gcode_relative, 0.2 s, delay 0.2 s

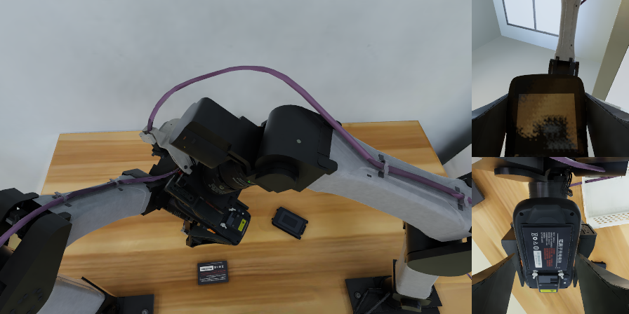R 160 90 268, 25 49 -83, 87 -50 -3, 62. L 132 42 197, -49 -86 -11, 87 -49 -2, 75. Camera -47 72 742, 52 -7 -85, -8 -100 4

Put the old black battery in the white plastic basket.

T1 G91 G1 X0.2 Y-0.1 Z0.2 A0.0 B0.0 C0.0 S61.5
T2 G91 G1 X0.0 Y0.0 Z0.0 A0.0 B0.0 C0.0 S33.8
